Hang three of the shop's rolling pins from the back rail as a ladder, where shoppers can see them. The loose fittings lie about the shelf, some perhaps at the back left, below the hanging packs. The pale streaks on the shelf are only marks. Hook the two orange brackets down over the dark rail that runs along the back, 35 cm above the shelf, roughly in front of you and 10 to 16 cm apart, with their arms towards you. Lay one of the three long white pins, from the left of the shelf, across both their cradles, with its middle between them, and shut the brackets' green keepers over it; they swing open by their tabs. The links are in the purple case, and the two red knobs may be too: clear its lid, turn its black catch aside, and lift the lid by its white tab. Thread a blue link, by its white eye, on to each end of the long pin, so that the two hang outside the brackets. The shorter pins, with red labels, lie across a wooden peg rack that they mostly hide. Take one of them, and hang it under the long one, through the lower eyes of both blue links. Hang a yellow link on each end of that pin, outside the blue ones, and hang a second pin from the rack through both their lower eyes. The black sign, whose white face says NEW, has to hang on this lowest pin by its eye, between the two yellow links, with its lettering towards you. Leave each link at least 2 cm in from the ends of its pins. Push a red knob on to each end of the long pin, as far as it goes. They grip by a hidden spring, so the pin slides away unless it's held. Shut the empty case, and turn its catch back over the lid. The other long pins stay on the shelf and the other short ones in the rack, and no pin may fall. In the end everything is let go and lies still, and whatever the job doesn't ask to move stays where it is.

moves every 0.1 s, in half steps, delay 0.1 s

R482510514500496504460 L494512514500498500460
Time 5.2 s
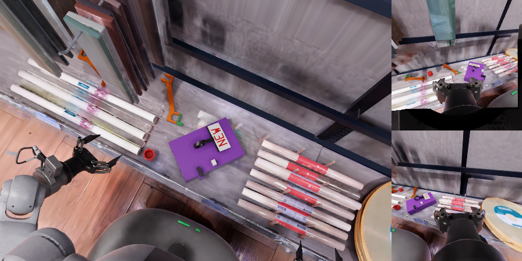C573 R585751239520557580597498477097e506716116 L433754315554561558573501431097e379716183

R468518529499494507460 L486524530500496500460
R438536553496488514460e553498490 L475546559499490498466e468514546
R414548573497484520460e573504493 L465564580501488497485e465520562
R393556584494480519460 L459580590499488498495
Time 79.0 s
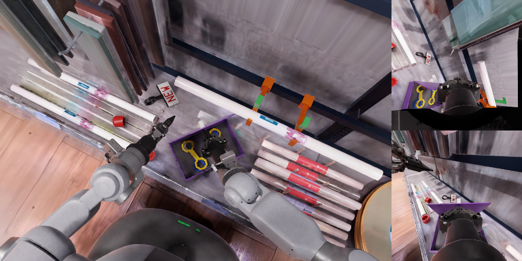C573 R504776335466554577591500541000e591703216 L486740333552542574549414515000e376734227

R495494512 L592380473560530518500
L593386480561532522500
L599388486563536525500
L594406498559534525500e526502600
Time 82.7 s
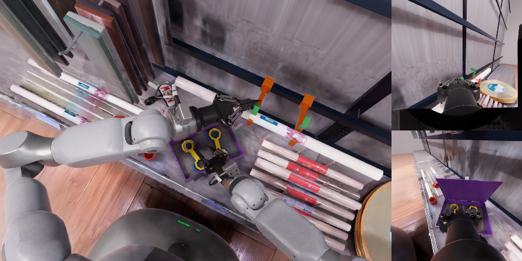C573 R504793320458565563584502555034e592705212 L542703329593518533534501406000e385711294

R495560464488494490500 L487506464
R493554465489496492500e489518501 L490506473
R497546472492498493500e490518498 L490510478
R496538480494500494500 L489512479
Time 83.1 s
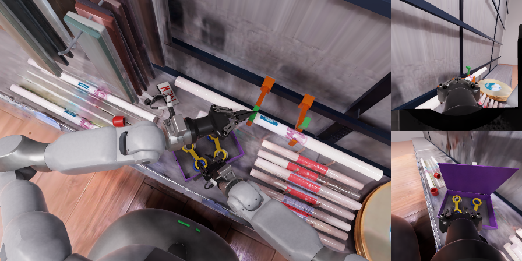C573 R504803314460572556582501558034e590707213 L540705323593518532533500406000e381711292

R500524487 L492510486
R497512490 L499504494
R501504497 L498480496
R501502497 L497458495e501484515
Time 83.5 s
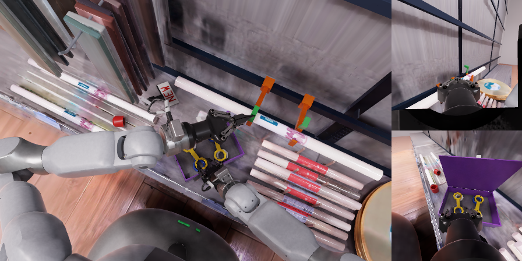C573 R503806312462574555582500557034e589708213 L539706320593518532533500406000e380710291

R503504496 L521440500
R503502496 L543440504
R501502497 L535462502
Re503490510 L540486508e542496528
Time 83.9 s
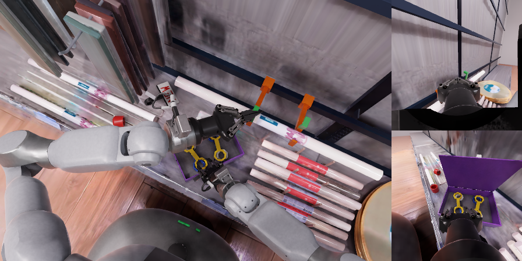C573 R503806312462574555582500557034e589708213 L543696320593518532533500405000e387710296

Re503488510 L559500514e559496534
L567500512
L568502513
L571502514
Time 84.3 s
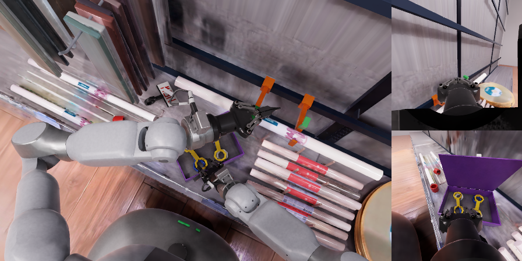C573 R504807311462575555582500558034e589707214 L556695322593518532533500405000e400710302

L568500516e564488527
L560502515e554478528
L552502513
L545504508
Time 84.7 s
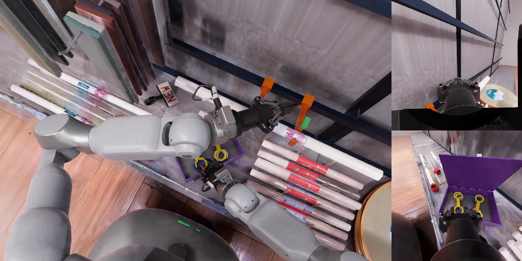C573 R503807311462574555582500557034e589707215 L569695324593518532532500405000e412709306

L535502511
Re502490508 L529500507e522480516
Re503490510 L517498502e509474518
L514498504
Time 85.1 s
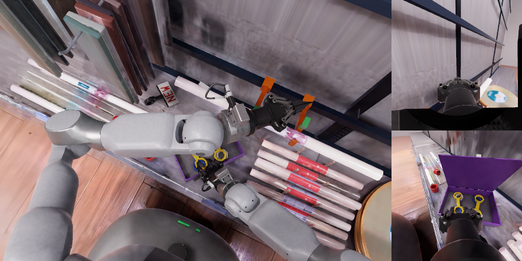C573 R503807312462574555582500557034e589706215 L574695325593518532533500405000e417708308

L514502506
L515500503
L513498500e510482510
L513498502e508478514
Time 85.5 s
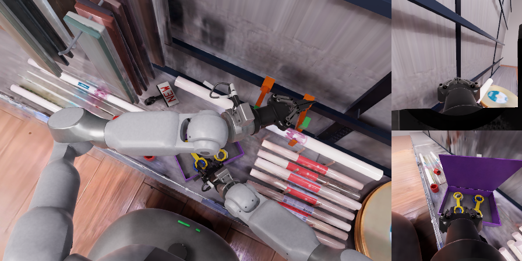C573 R503807311462575555582500558034e589706216 L577695326593518532533500405000e420706310

L512498505
L510502506
L509498500
L504498500
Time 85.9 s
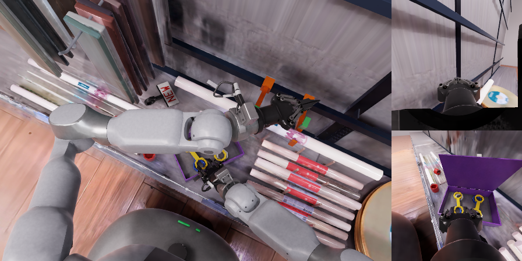C573 R503807311462574555582500557034e590706216 L579695326593518532533500406000e421703311

Le500490504
Le500490504
hold
hold
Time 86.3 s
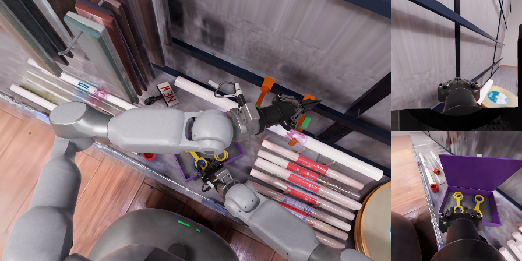C573 R503807311462574555582500557034e589706216 L580695326593518532533500405000e421702311

hold
R494516514501498502500 L501518502
R487532527502496504500 L501536502
R483546532 L494548489
R478550532 L489542479
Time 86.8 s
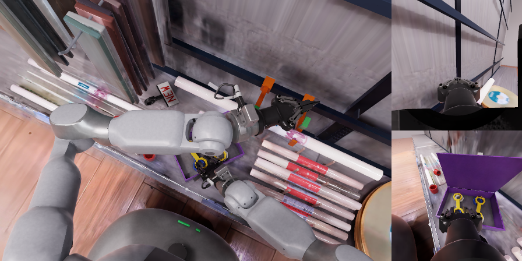C573 R502810315460573555581500559034e587708219 L579699326593518533533500406000e420704311

R481536524 L483520464
R488524516 L480506454
R497512506500500500466 L478498450
R497506499500500500466 L479502448
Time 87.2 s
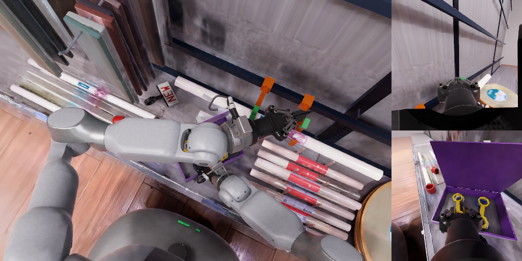C573 R498816320460573555581500559028e582711223 L576703321593518533534500406000e417706309

R501504497500500500478 L478502446
R501504497498500501486 L478502446
R501482497497500499486 L481504451
R502460499499500498486 L484510457
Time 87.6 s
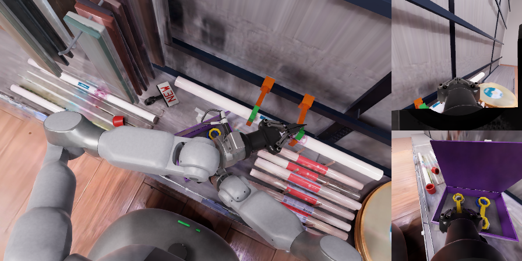C573 R498816319460573555581501559015e582711223 L571704312593518533534500406000e414708307

R518428500496512505490e529488464 L485514463e489516488
R536414495490526510490e536488449 L487516471
R567422485483550516490 L493510483
R590438473478568518490 L498504492
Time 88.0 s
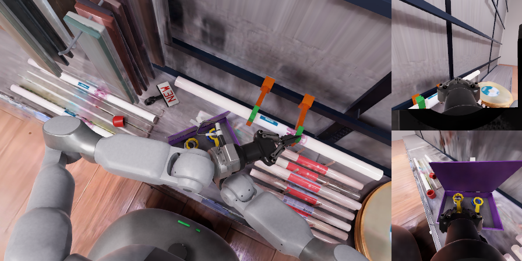C573 R503804318465576555589508546015e587710216 L568706306593518533533500406000e412711305

R592452442489572513490 L499490494
R587452429503572505490 L498478492
R555472416508558502490 L498468492
R537484428515546499490 L499462494
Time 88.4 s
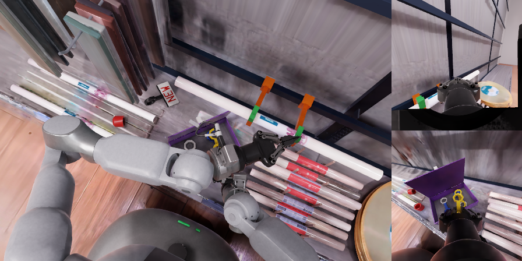C573 R522795307491577563599516495015e590713198 L568704305593519533533500406000e413711306

R518496452512528498490e485528447 L501476493
R504504469504514500490e486520469 L502488495
R516506478509524495490 L502498495e501484511
R521512471512534493490 L501498497e499480512
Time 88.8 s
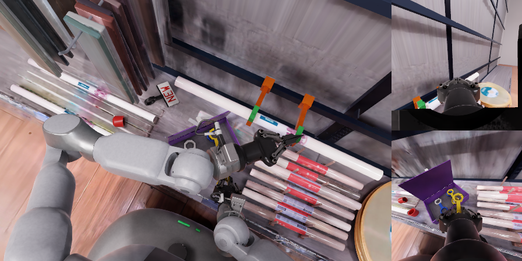C573 R527795298507571570596515475015e587719188 L568700305593518533533500406000e413709306

R513548477499550494490
R526570498490568490490
R514574531484562491490e358602562
R507580544479550495490e359580566
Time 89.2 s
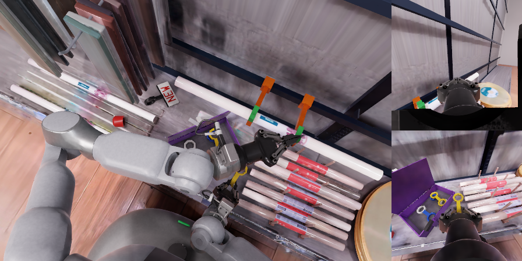C573 R533805294539571559580506440015e573732192 L568700305593518532533500406000e413708308

R511568533487532498490
R503558514496510500490 Le500486509
R502544499 Le500484509
R505530497e479512486
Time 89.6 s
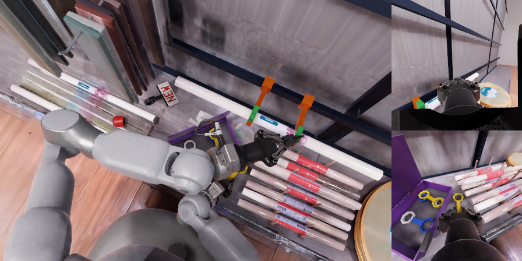C573 R535818299549574545568500426015e556741199 L568700305593518532533500406000e413707308

R500514500e482510487
R502506499
hold
hold
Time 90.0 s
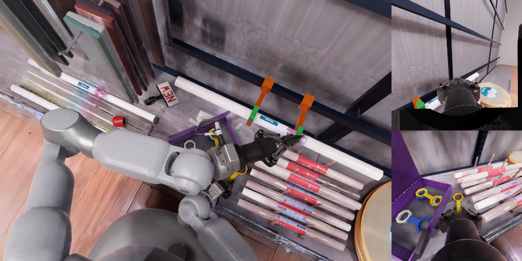C573 R535820299549574545568500426015e554743198 L568700305593518532533500406000e413706309

hold
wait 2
R499500498500500500520 L476500497499492503535
R499500498500500500520 L452500496497484506535
R500500500500500500517 L414502487490474512527
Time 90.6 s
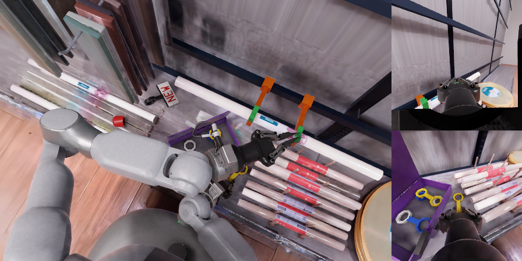C573 R535820299549574545568500426023e554743197 L564701305591520537538500407017e412706308

R500498500502500499506 L381502489486466516508
R489484492 L379512485485468515500
R479470482 L387522497487470514500
R474450482499488503500e504504464 L419528500490478510500e482498496
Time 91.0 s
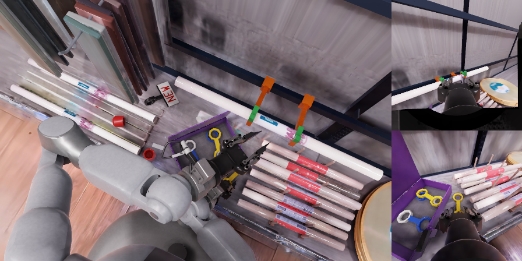C573 R534819297550574545567500426035e554742196 L541705305576535555559498420034e410711305

R478436484498478505500e519498451 L449520502494486506500e483486507
R507434517497456511500 L465518503496492505500
R526440549495434512500 L474514502495494503500
R541444555500442504500e602438487 L453534509492488506500
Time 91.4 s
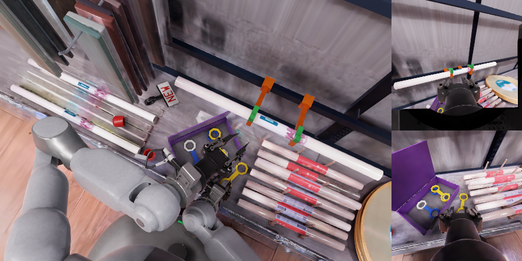C573 R528808298531579553585503447035e561739190 L530709306568541560567497426034e405710304

R520456546501452502500e571448496 L430552517490480510500e459498488
R500474530501468502500 L410576523484476513500e434496478
R506484520504482498500 L402590525482476512500
R489498517502478499500 L397600528481476515500
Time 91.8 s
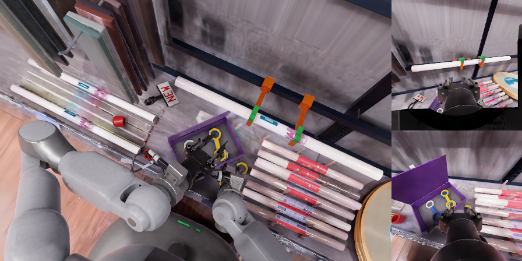C573 R531800307511579561597505475035e576729191 L514722310556552565577496437034e396709301

R485498526503472496500 L399600527482478514500
R482514543508460494500e536460542 L409586521485480510500e425490456
R468534551510448493500e536454555 L419576518485482510500e438492460
R487544534505458488500 L443552512490488507500
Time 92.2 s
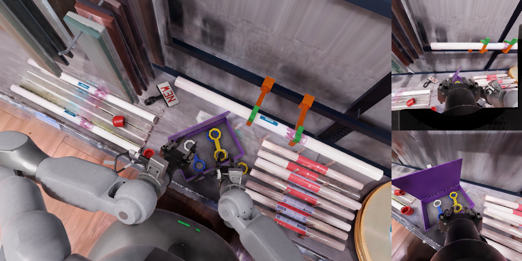C573 R524800316495575566600505502035e581724196 L494741315540564565587496450034e379706293

R493544522502472492500 L460530510496492505500
R492524511503486496500 L470524503495494503500
R502510504 L471522502496492505500
Re509486513 L448530500494488506500
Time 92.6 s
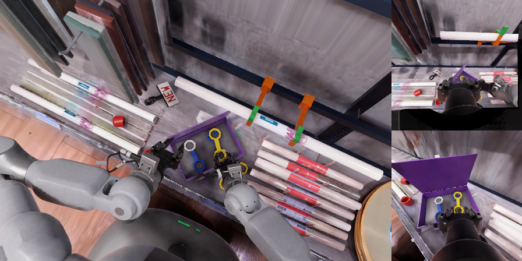C573 R522807320487574566598501519035e584720202 L486748316534569564590497456034e372703290

Re511482517 L423542496490484507500
L429534495491486509500
R504504495 L451520492494490506500
R504500500 L476508497
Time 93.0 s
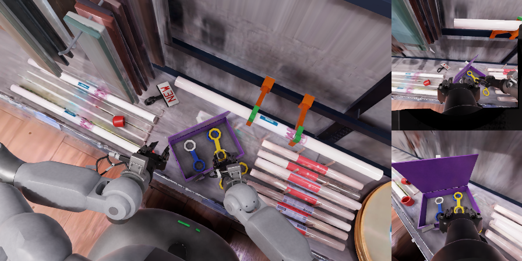C573 R522807320487574566598500520035e585719204 L472755315524574563594500465034e366699287

R504498503 L493502499
hold
hold
hold
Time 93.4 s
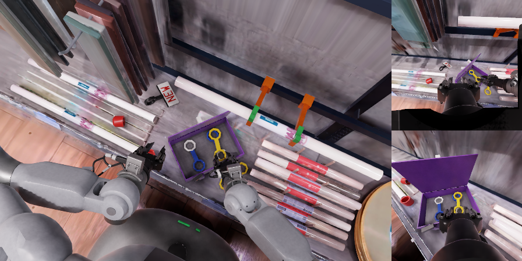C573 R522807320487574566598500519035e585718204 L470756315522574563594500467034e365698286

hold
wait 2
R499516514501498502500
R498532530500498504500
R496542539
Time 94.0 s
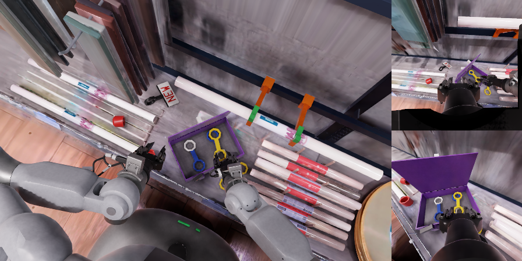C573 R523810322485574566598502520035e583719206 L470756315522574563594500467034e365698286

R491542543
R487532532
R489522522
R492510511500498500465
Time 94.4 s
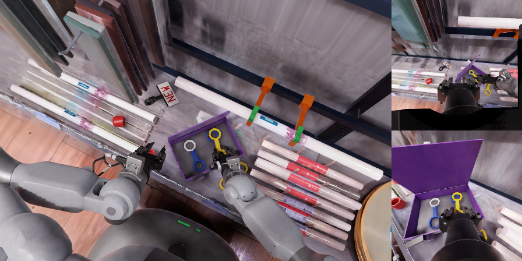C573 R522816328485574566598502520035e579721211 L470756315522574563594500467034e365698286

R496502505500498500465
R496498502502500499477
R496498500502500499485
R493500499500498500485
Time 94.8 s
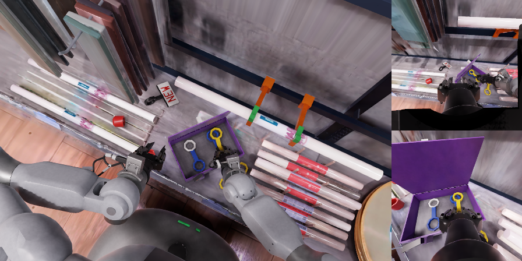C573 R522817329486574566598501520015e579722212 L470756315522574563594500467034e365698286

R491498500501498502485
R494498501
hold
R497476499
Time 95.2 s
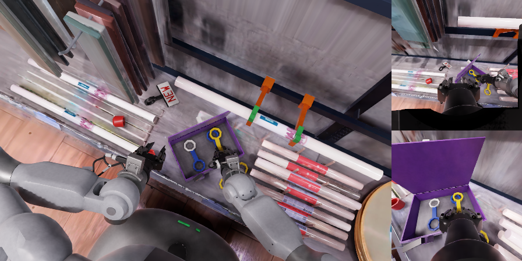C573 R521817329485573566598502520015e579722212 L470756315522574563594500467034e365698286

R497454499
R518424488502518504490
R535406472502534508490
R533426430507556510490
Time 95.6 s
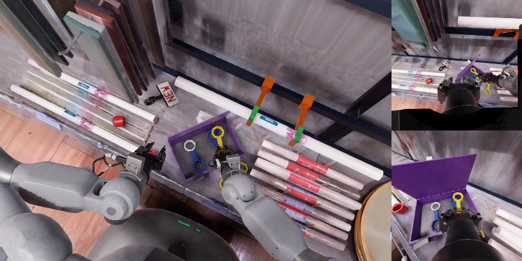C573 R524805326492573567600504508015e580723205 L470756315522574563594500467034e365698286

R539446402514576509490
R508484387511570508490
R498496403513562502490e420572431
R490504439507542501490e427558457
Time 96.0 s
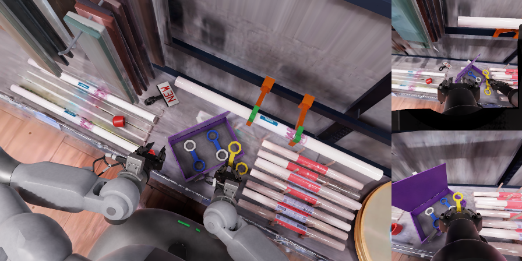C573 R531798308524567570593506463015e575730192 L470756315522574563594500467034e365698286

R486512462502526504490
R508506485500526500490
R508522477494528501490
R517542489484536504490e422540515
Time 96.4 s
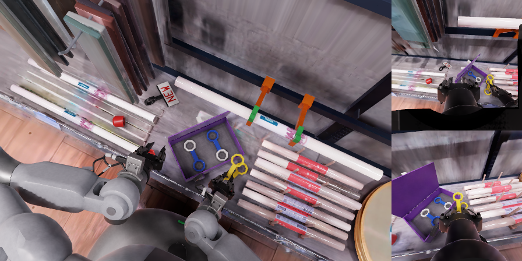C573 R531801299539567563582507443015e563739188 L470756315522574563594500467034e365698286

R530562497473544505490e400542533
R519564506484528504490
R505560509496508502490
R504550495
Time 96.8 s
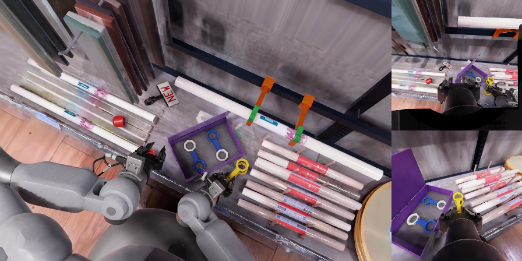C573 R534813299549574546568501426015e549745192 L470756315522574563594500467034e365698286

R504532495e479508491
R500514500e482508492
R501508497
hold
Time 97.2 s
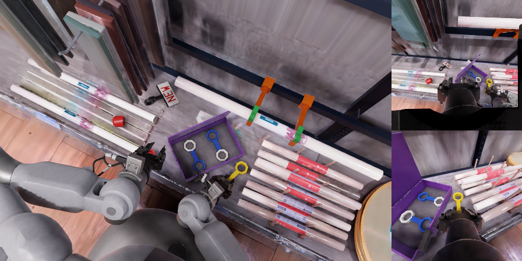C573 R534817298549574545568500426015e547746190 L470756315522574563594500467034e365698286

hold
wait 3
R500500500500500500520
R500500500500500500520
R500500500500500500517
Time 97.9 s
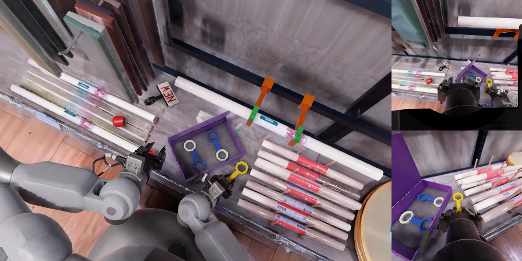C573 R534817298549574545568500426023e547746190 L470756315522574563594500467034e365698286

R500500500500500500506
hold
hold
hold
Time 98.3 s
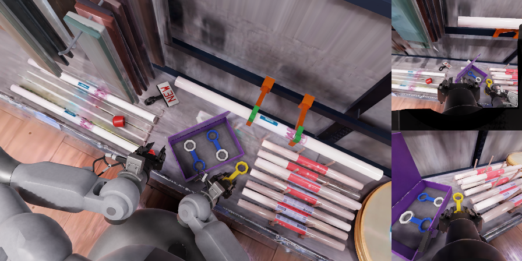C573 R534817298549574545568500426034e547746190 L470756315522574563594500467034e366699287

hold
L519512506493498495500
L535522511485494490500
R491486491 L563538525478484484500
R481470481 L585554532473478483500
R469438471505490504505e502502449 L597570532477474487500
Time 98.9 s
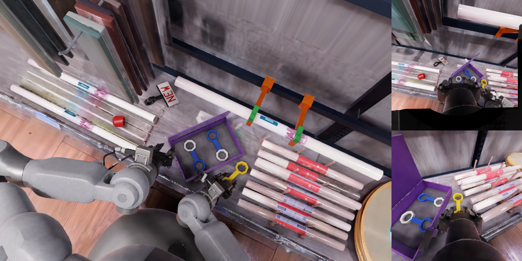C573 R533815297549574545567500426034e548745187 L483764317525582552596485476034e376707288

R463416465510480510505e517494421 L596582528483470493500
R484400470527464517500 L594594515489468501500
R503392480542448519500 L586598513493468508500
R522406468549446508500 L578598506492470511500
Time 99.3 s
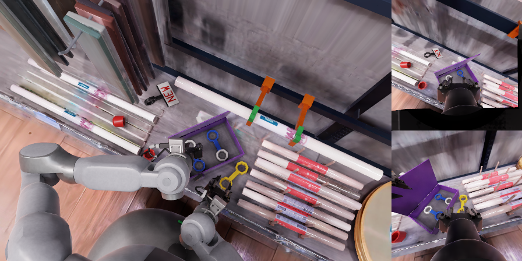C573 R526796294525568569583522448039e558738170 L504781320516586549598481500034e400721292

R519420463555450500500e614378378 L567590512495468512500
R513444457554454494500e575394403 L545568517498476510500
R519450463557460488500 L530552514498482508500
R522464468558462481500 L515536510496486505500
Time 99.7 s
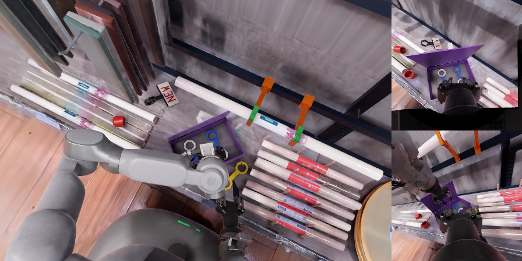C573 R526779290500534594593534488039e577721152 L514794321504588547598486517034e422720299

R517480468556464477500 L512522505496492502500
R517490477548468475500 L519534510492486502500
R518494488541472471500e478522498 L535550506488480502500e563498498
R517496498528482476500e473526492 L531548511488478502500e560492502
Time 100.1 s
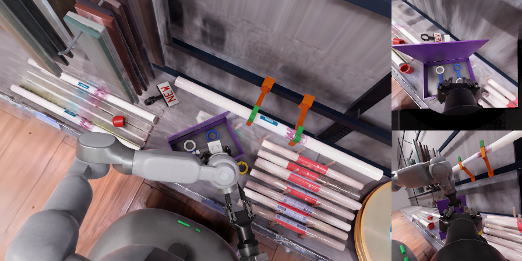C573 R528772285475496597595516525039e580716150 L519801321499591542596489526034e430722297

R523500506515494485500 L519538519489482501500
R516494509510492485500 L508522511494490501500
R513496511508490485500 L499506507
R522492520501490481500 Le505480518
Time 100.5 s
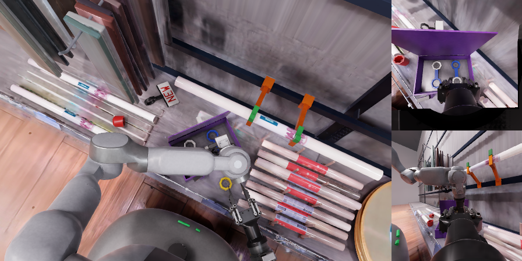C573 R530771285465489593594500535039e577719150 L523807323495593536593491536034e438721297

R525492525498490479500 Le505476522
R518490517500494487500e503496496 L498498508
R507494505e491504491 L497500504
hold
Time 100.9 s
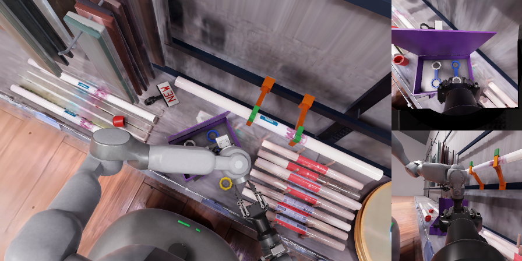C573 R534770289459493591591490540039e579718151 L523807323495593536593491536034e438719299

hold
hold
hold
hold
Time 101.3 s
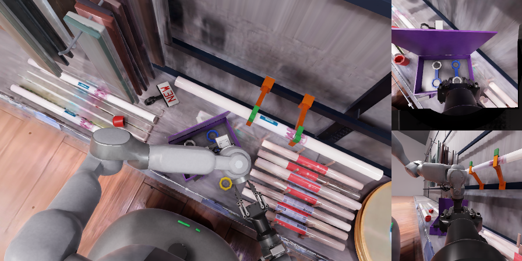C573 R534770289459493591591490540039e578718150 L523807323494593536593492536034e439719299

hold
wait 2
L498522508500496500500
L495542516500490500500
L493554517500492500500
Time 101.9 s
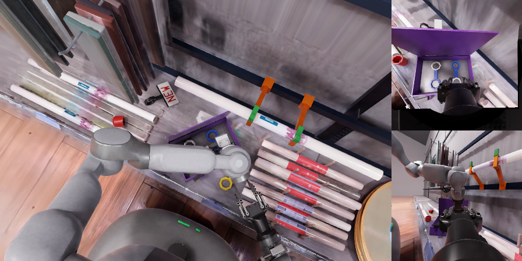C573 R534770289459493591591490540039e578718150 L523810325494593536592491538034e439719298

L496554518
L494542514
L497526506
L503510501498500501466e508494502
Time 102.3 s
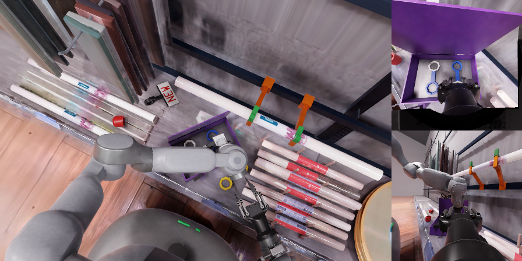C573 R534770289459493591591490540039e578718150 L521819329493593537591491540034e440722296

L504504498498500501466e507494505
L504498503502502499478
L503500496500500500485
L503500496500500500485
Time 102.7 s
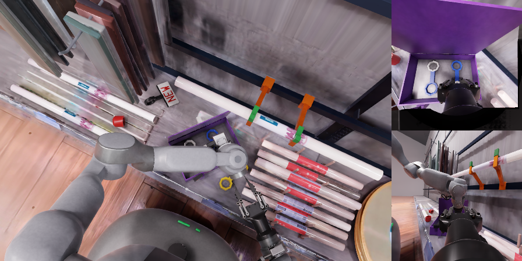C573 R534770289459493591591490540039e578718150 L522820329493593536591491540016e441721296

L501500497500500500485
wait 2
L502488499
L502476499
L502456499
L502444499
